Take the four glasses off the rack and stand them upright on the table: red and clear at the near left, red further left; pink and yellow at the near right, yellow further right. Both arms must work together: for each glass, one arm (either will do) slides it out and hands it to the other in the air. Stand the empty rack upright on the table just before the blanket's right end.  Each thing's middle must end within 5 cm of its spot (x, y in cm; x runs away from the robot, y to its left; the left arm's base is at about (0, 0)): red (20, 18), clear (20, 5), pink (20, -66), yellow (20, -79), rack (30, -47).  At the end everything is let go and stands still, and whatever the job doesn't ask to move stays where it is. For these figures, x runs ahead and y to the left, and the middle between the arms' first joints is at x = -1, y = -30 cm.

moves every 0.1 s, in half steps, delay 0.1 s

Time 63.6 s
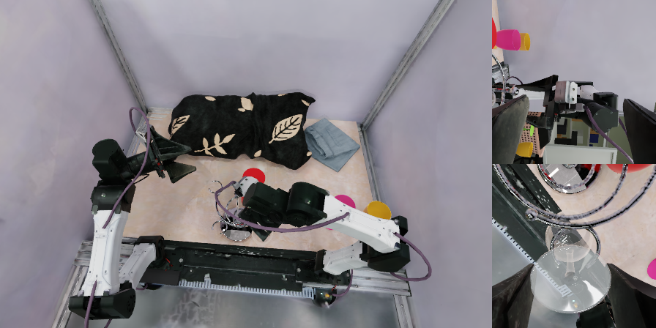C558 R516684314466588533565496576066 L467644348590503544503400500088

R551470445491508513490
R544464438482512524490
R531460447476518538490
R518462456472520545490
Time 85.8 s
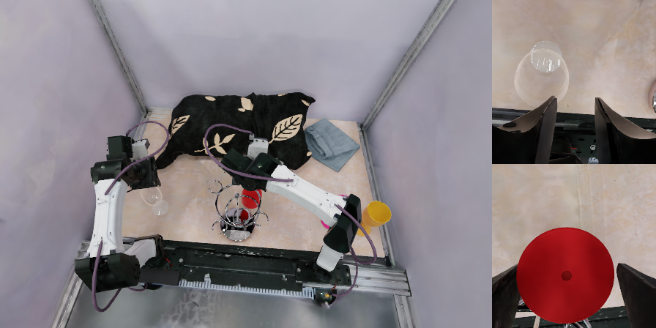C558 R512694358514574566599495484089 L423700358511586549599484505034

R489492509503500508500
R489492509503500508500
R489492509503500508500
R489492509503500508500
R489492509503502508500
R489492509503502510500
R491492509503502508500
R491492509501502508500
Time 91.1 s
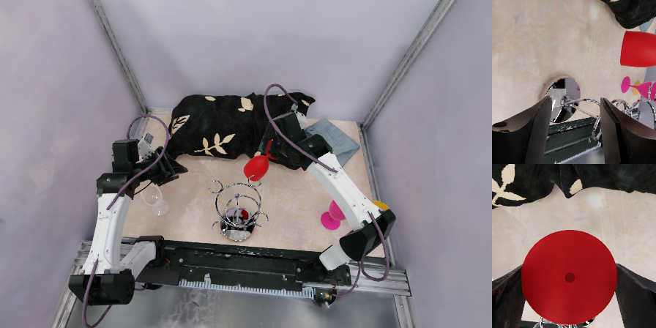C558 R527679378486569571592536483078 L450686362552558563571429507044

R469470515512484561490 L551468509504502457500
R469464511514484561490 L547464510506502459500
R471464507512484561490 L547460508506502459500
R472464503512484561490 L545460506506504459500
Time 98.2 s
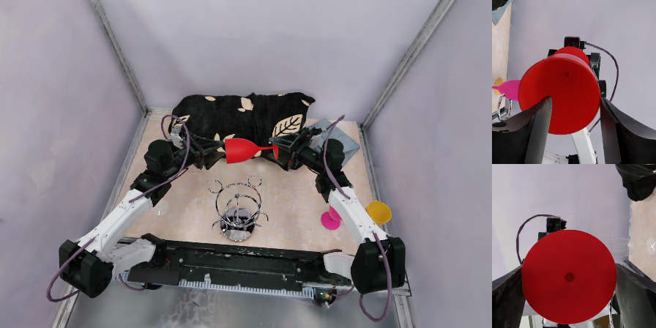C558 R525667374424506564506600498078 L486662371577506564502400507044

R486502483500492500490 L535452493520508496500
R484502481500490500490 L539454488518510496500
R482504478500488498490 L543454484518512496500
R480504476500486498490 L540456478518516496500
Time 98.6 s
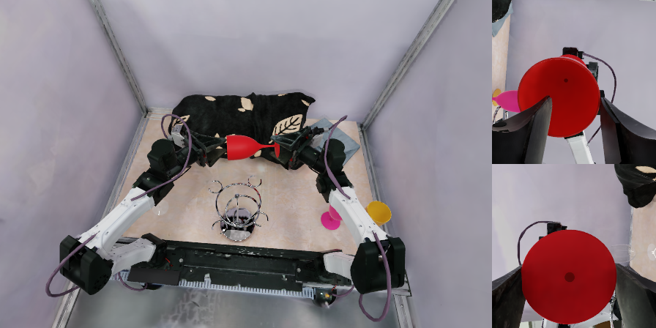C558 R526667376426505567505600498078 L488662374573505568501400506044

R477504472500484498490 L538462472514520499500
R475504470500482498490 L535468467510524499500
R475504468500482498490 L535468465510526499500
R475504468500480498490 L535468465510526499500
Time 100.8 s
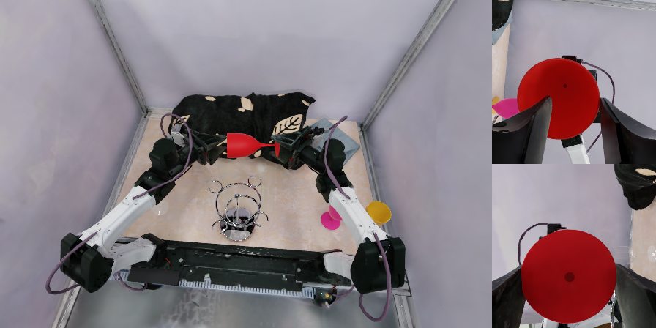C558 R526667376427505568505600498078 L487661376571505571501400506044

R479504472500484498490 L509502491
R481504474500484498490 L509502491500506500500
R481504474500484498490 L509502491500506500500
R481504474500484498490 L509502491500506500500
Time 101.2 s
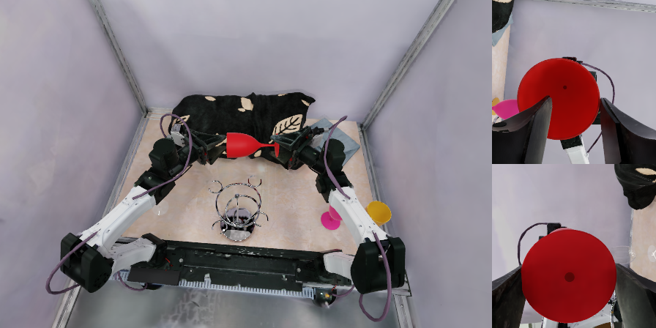C558 R526667376426505568505600498078 L487661376570505571501400506044

R481504474500484498490 L511504491500508502500
R481504474500484498490 L509488493504520502500
R481504474500484498490 L508474495510532501500
R484504475500484498490 L507460493514544499500
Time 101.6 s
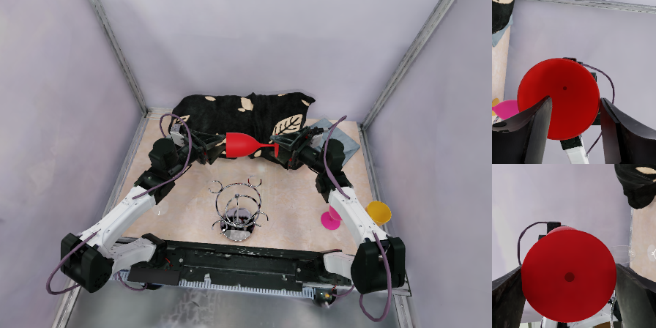C558 R525667375426505567505600498078 L486662377571505571501400506044

R490502481500488500490 L515446489518554500500
R511500505 L532444481520544498500
R526498522496514502490 L536444480522526498500
R527498526496518502490 L540448482522514496500
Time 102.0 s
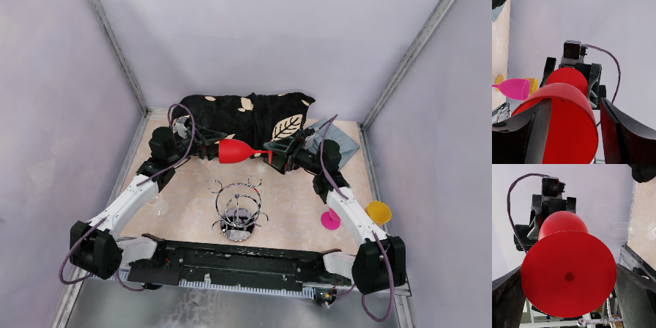C558 R520667369416505555507600501078 L489662378583507555503400508044

R529498529496520502490 L535452489520506496500
R529498533496522502490 L526456500518500496500
R532496537496524502490 L518458504516496497500
R532496537496524502490 L517456508518496496500
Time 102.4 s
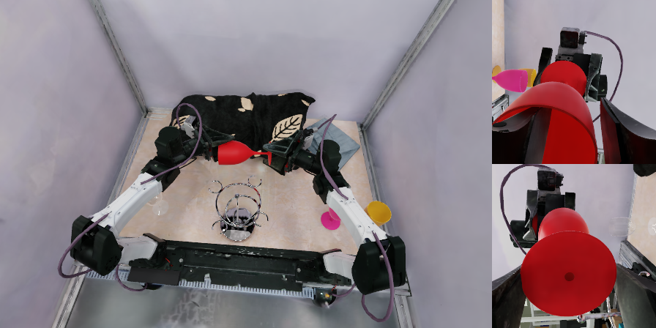C558 R519667368415505553507600501078 L495662376586506551503400507044

R532496537496524502490 L515456509516496497500
R532496537496526502490 L511456509516494497500
R532496537494526503490 L505464508514496499500
R532496539494526503490 L499470506510498499500
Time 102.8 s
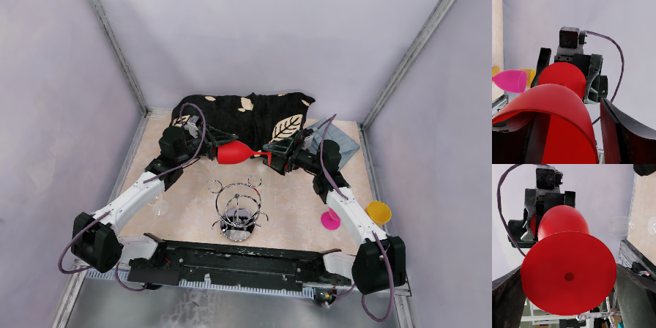C558 R519667367415505552507600501078 L497661376586506551503400507044

R532496539494526503490 L497470506510498499500
R532496539494526503490 L496468504510498499500
R532496539496526502490 L498468502510500499500
R532494539496526502490 L498468504510498499500
R532496537496526502490 L498468504510498499500
R532496537496526502490 L498468502510500499500
R532496537496526502490 L496468504510498499500
R530496537496526502490 L496468504510498499500
R532496537496526502490 L498468502510500499500
R527496536496524502490 L498468502510500499500
R527496536496524502490 L498468502510500499500
R527496536496524502490 L498468502510500499500
R527496536496524502490 L498468500510500499500
R527496536496524502490 L498468500510500499500
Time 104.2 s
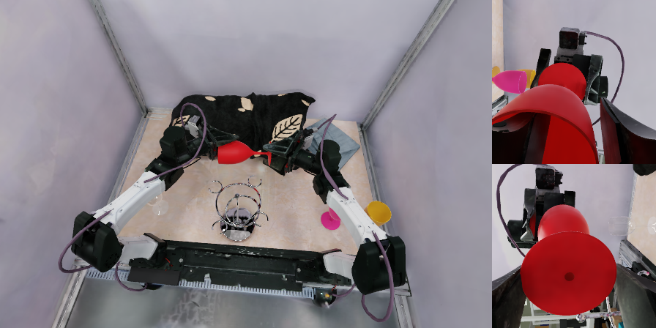C558 R519668368415505553507600501078 L498662376586506551503400507044

R525496532498522502490 L498468500510500499500
R518496524498518502490 L498468500510500499500
R514494521500516502490 L498468500510500499500
R512496521500514500490 L498474500510500499500
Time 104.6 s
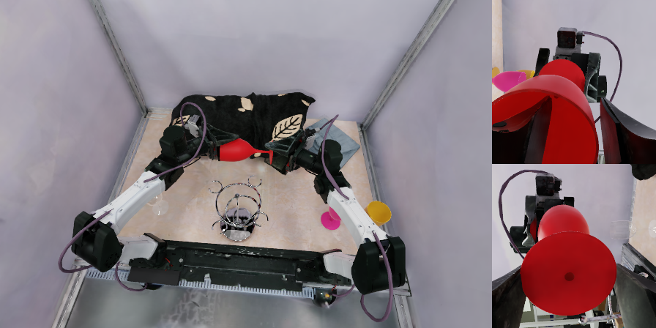C558 R521667369417506555506600499078 L498660376586505551503400506044

R512498519502514500490 L498484500506500499500
R512498519502512500490 L498492500
R510498519502512500490 L498492500
R510498519502512500490 L498492500
R510498517502512500490 L498492500
R510498517502512500490 L498492500
R510498517502512500490 L498494500
R510498517502512500490 L498494500
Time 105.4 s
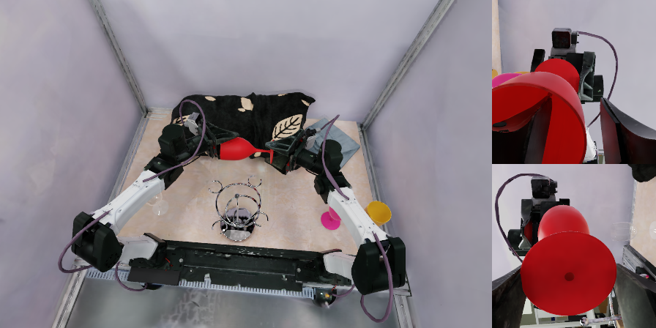C558 R521667369418506556505600498078 L498658376586504551502400503044

R510498517502512500490 L498496500
R510498517502512500490 L498496500
R510498517502510500490 L498496500
R509498515502510500490
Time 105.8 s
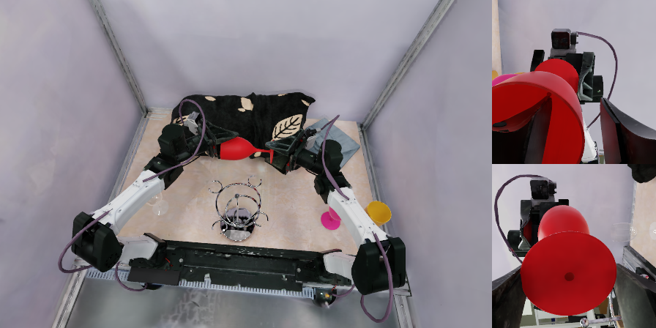C558 R521667370418506557505600498078 L498658376586504551503400503044

R509498515502510500490
R507498513502510500490
R507498511502508500490
R507498511502508500490
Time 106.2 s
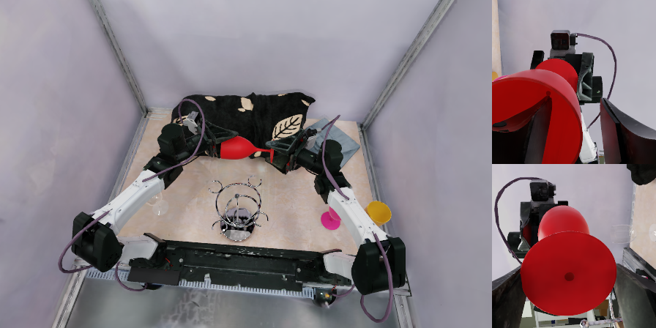C558 R522667370419506558505600498078 L497658377586503552503400502044

R507498511502508500490
R507498511502508500490
R507498511502508500490
R507498511502508500490
R507498511502508500490
R505498512502506500490
R505498510502506500490
R505498510
R503498508
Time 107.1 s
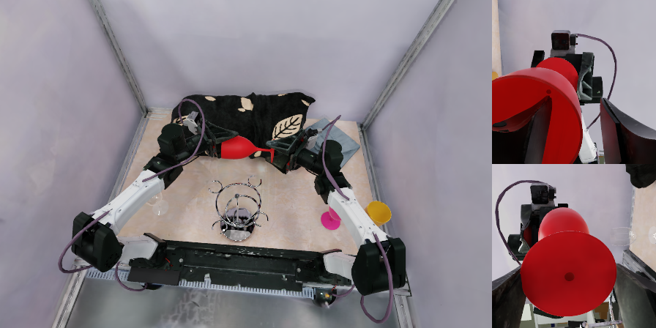C558 R522667371420506559505600498078 L497658377586503552503400502044

R503498508
R503498506
R503498506
R503498506 L494500497500508500500
R503498506 L487500495500516502500
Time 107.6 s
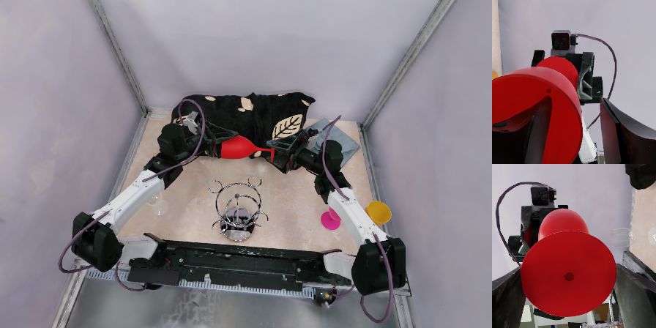C558 R522667371420506560505600498078 L497658377586503552503400502044

R503498506 L489500495500516502500
L489500495502518502500
R496498496 L491506493500522502500
R496498496 L493508495500522502500
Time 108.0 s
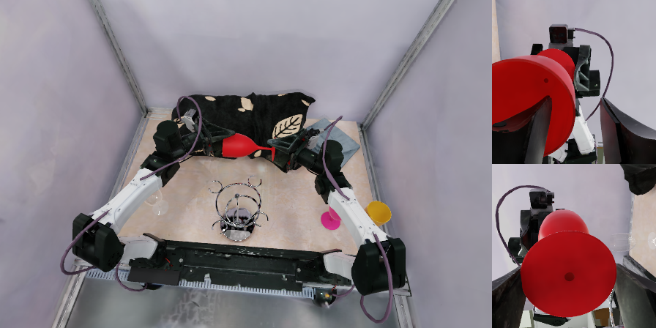C558 R523667372422506562505600498078 L495656376589503546502400502044

R495498494 L498510498500516502500
R493498493502494500490 L504512500500510502500
R493498493502494500490 L506512501500506502500
R493498493502494500490 L504510502
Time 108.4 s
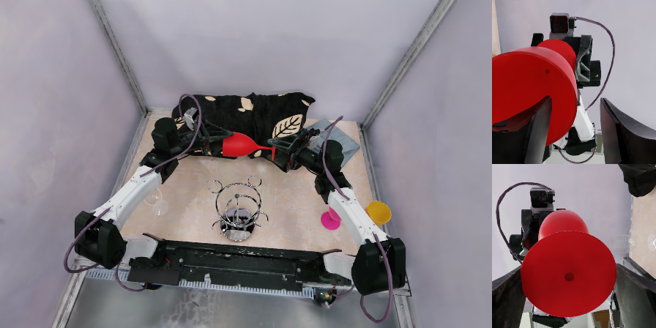C558 R523667373422506563505600498078 L494657376591503541502400503044

R493498493502494500490 L504508502
R493498493502494500490 L504508502
R493498493502494500490 L504508502
R493498493502494500490 L504508504
R495498494502494500490 L502508504
R495498494 L502508504
R495500494 L503508506
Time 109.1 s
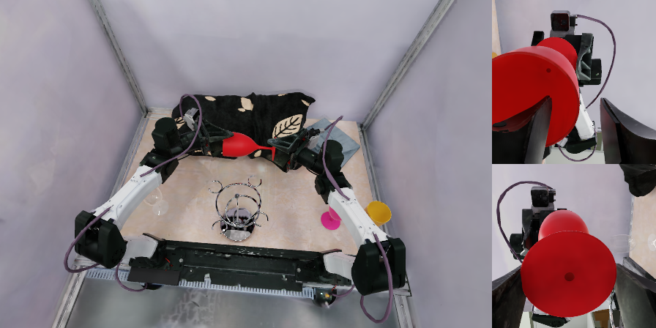C558 R523667372422505562505600498078 L494657375592503539502400503044

R496500496 L503508506
R496500496 L503508508
R496500496 L503508508
R496502496 L503508508
R496500496 L503508508
R496500496 L503508508
R496502496 L503506508
R498500496 L501504506
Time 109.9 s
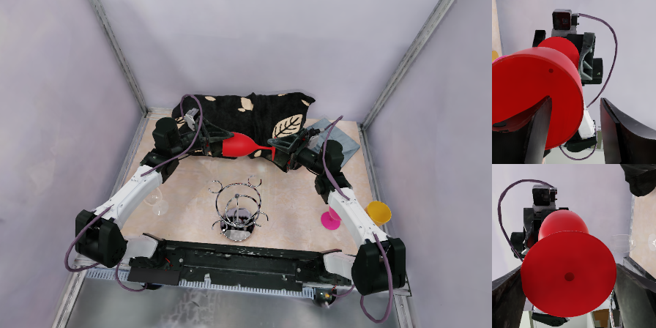C558 R523667372422505562505600498078 L494658375592504539503400503044

R498500496
R496502496
R496502496 L500496500
R496502496 L500496500
R498502496 L500496500
R498502496 L500496500
R498502498
R496502498 L500496500
R498502498
R498502498
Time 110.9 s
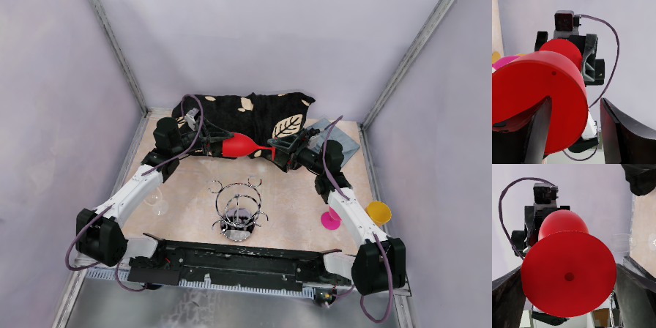C558 R523667372422505562505600499078 L495658376592504539503400503044

hold
hold
hold
hold
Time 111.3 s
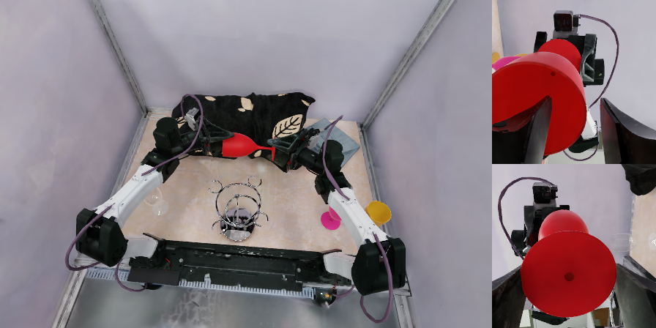C558 R523667372421505562505600499078 L495658376592504539503400502044

hold
hold
hold
hold
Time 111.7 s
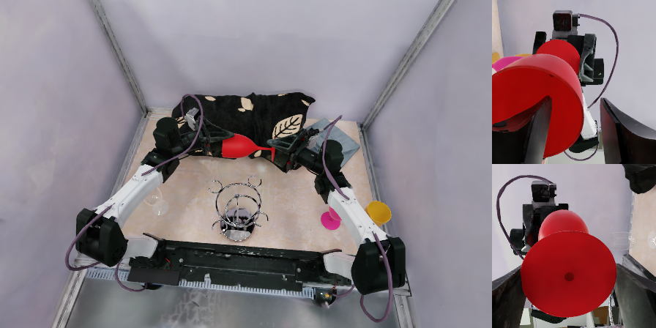C558 R523667372421505561505600498078 L495658376592504539503400502044

hold
L498500500500500500460
L500500500500500500460
L500500500500500500468
L500504500494500501491
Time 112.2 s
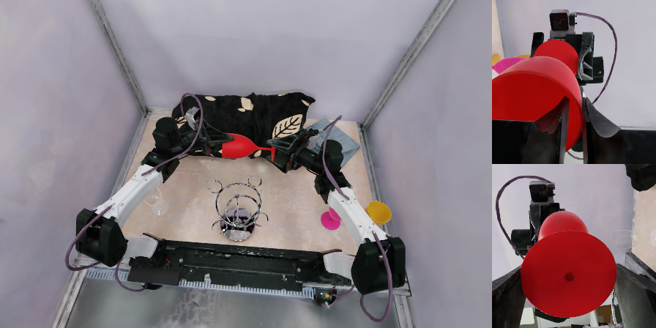C558 R523667372420505560504600496078 L495657375592502538503400497009

R500498502506502495490 L498508502490500501492
R500500502506502495490 L498508502488500501492
R500500502506502495490 L500510500488500501492
R500500502506502495514 L500508502488500501492
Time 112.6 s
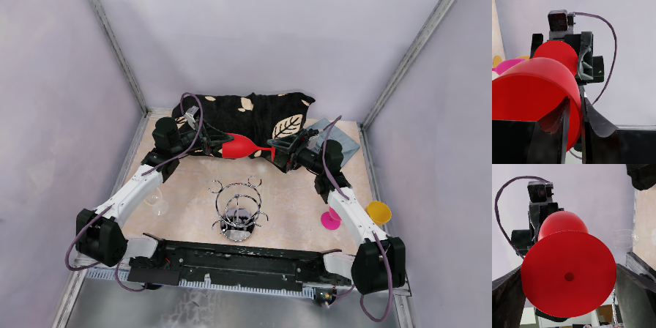C558 R523667372420505560504600496078 L495657375592502538503400496008

R500498502506502495512 L500510502486498501492
R502498502506502495511 L500510502486500501493
R502496502 L500510502488498501495
R502496502 L498506502490498499495
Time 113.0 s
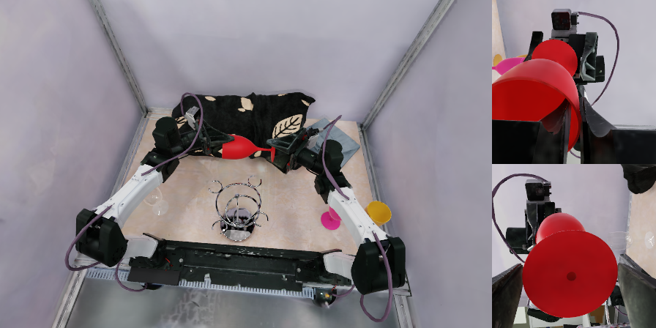C558 R523668372420505560508600501089 L495657375592503538504400498006

R500494502494502505500 L500504502490498499495
R500494502492502505500 L498504502490498499495
R530498495492500505500 L478502506492496503495
R559502488490498505500 L455500510494492505495
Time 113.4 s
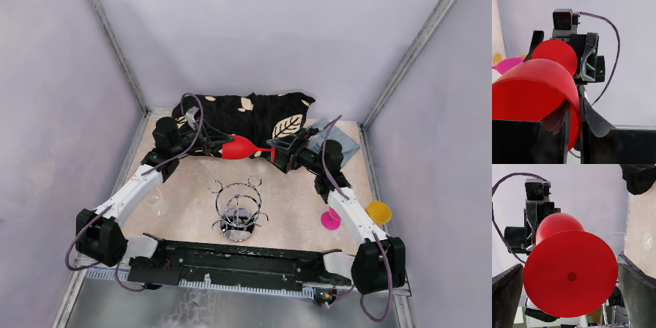C558 R523668372420505560508600502089 L495657375592503538504400498006

R565502484490498505500 L451498511497492506495
R561500464494494501500 L439508514499488514495
R547500443498490496500 L435522514500486524495
R541504440497488494500 L437532516496486526495
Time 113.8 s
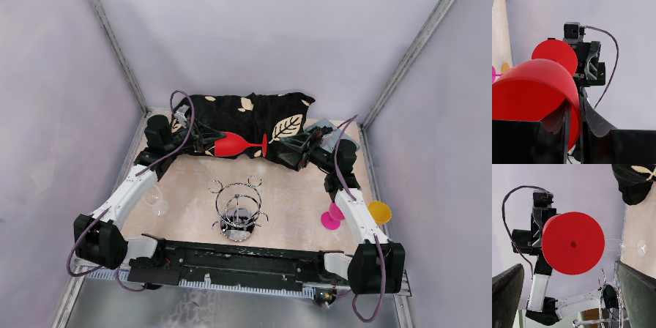C558 R534666371422504563510599506089 L485657380588507546509400498006

R531502441501490492500 L429546519495482531495
R517504442501490490500 L429554515491482535495
R507506449499490492500 L433554512491484533495
R501502452501492490460 L429554513491482535495
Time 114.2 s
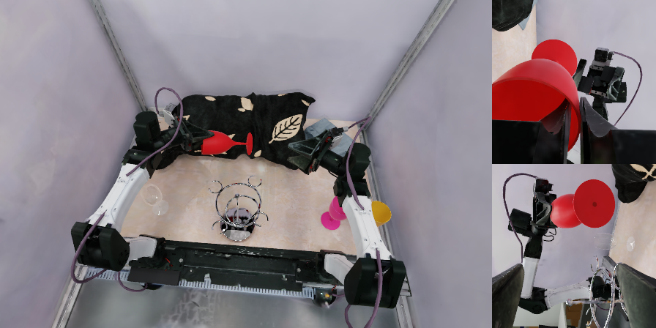C558 R539663366422503562516598515089 L476661383582517554521402499006

R497500452503492490460 L425558513491480537495
R496500456501494490471 L429556511491482535495
R490498459503496490500 L425558509489482537495
R486498463505498487500 L420560508487482537495
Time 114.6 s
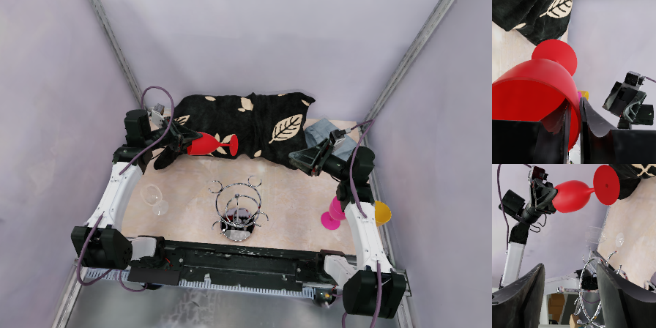C558 R539663360420504560523594524049 L464668387571532563539408503006

R485498469503498490500 L426558507487484535495
R483498469503500488500 L420562506485482536495
R479500468505498487500 L418564502483484538495
R481500470503498488500 L424556499485484534495
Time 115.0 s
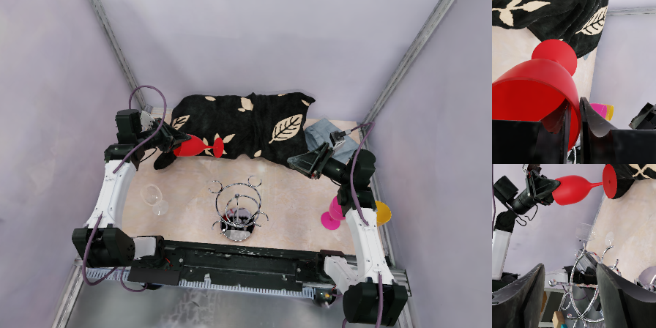C558 R537663356420506560531590532049 L452674389559544568553416509006

R479502468503498488500 L417554498485486536495
R479502470503498488500 L415554494483486538495
R479504472501500488500 L421550493483486536495
R479504470503500488500 L417550492483486536495
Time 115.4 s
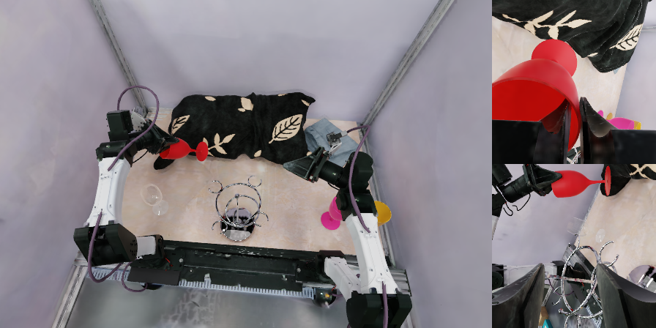C558 R534663352419507558536585539049 L441678390546553571564425515006

R479504472505500485500 L414550488481486536495
R481504472503500488500 L416544488483488534495
R481504472503500486500 L412544484481488536495
R481506472503500486500 L410544480481488536495
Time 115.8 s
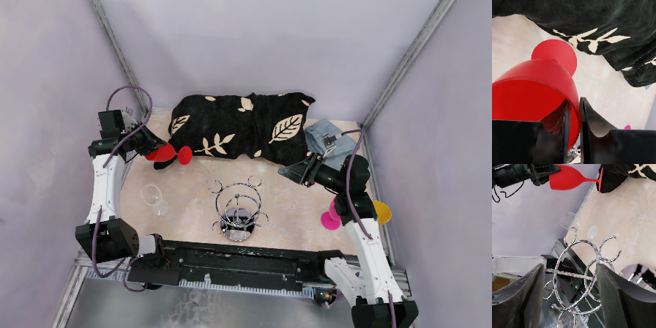C558 R531663348418509557542578547049 L429683390531563571575437523006

R483506473503500488500 L416540480481488534495
R483508473503500486500 L411540476479488534495
R485508473503500486500 L411540470477488536495
R485506473503500486500 L417538470477490532495
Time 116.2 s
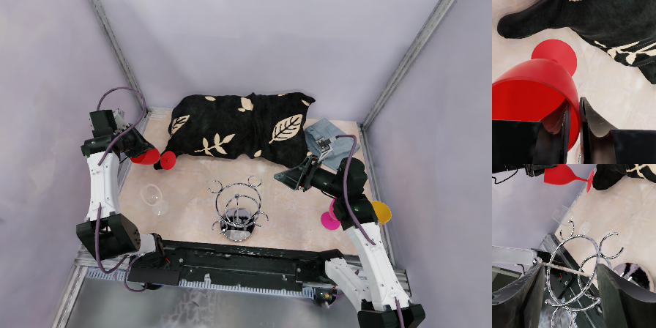C558 R528663345418512556547570554049 L416686389515570570583452530006

R487506473503500486500 L418544460475490533495
R489508473505500485500 L421548451471490531495
R489508473503500486500 L425550447471490531495
R489508473503500486500 L429552432467488529495
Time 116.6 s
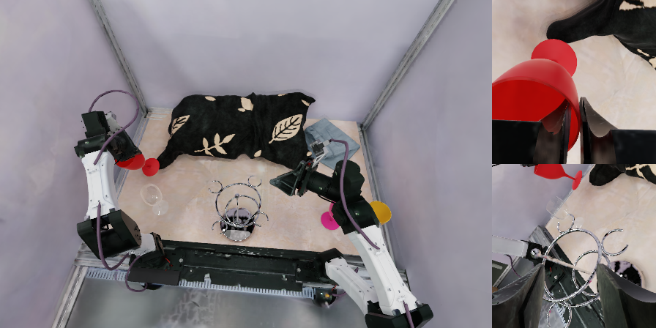C558 R524664341417515554551561561049 L403690384498577564588471538006

R489508473504500484500 L434556420464488527495
R492508475505500485500 L442558413462488526495
R494508474504500484500 L447568405464490525495
R494508476504500484500 L451572406466490525495
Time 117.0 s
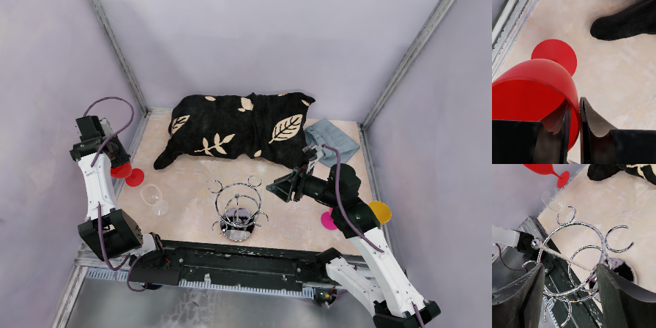C558 R522665338417517552553552567049 L394695378485581556589486544006

R494508476505500485500 L455574410468490523495
R494510474506498483500 L468576439477492516495
R493514473508498479500 L481580466485496509495
R491514469510498477500 L490580483490496505495
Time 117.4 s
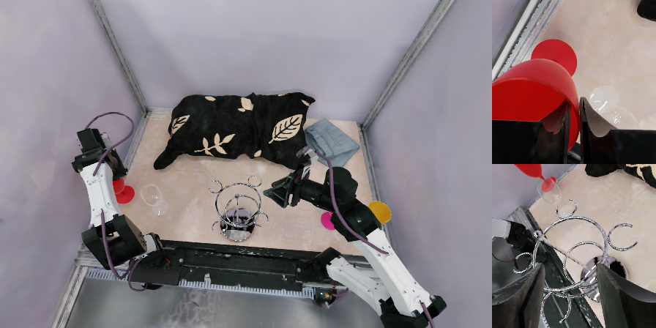C558 R520665334416520551554542573049 L389704367475585546588500548006

R491516471512498475500 L495574490494496503495
R492520475512498475500 L495560492
R494524480511500473500 L499552492496498500495
R492522483511500473500 L501542490
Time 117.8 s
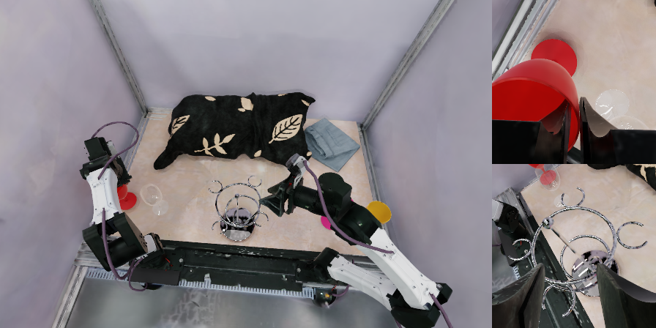C558 R516667328415525547553525581049 L388714366474586544588502548006

R492520481514500475500 L503538488494498499495
R489524487514500475500 L503532488494496499529
R487530489513500473500 L503526486494496499529
R474542496513500473500 L503522486494496499525
